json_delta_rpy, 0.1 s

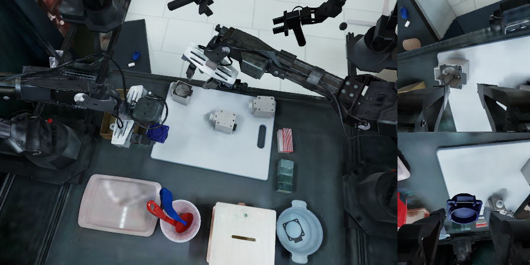R -65 -174 136, -2 54 -84, -99 9 8, 50. L -243 -87 120, -11 -30 -95, 24 92 -32, 37. Camera 153 -24 769, -34 -5 -94, -15 99 0

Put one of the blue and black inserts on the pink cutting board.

{"right": {"position": {"x": 26.8, "y": -5.6, "z": -4.5}, "rotation": {"roll": -0.1, "pitch": -0.1, "yaw": -4.5}, "grip": 0.50}, "left": {"position": {"x": 1.0, "y": -2.7, "z": -10.4}, "rotation": {"roll": 0.3, "pitch": -0.1, "yaw": -0.1}, "grip": 0.58}}
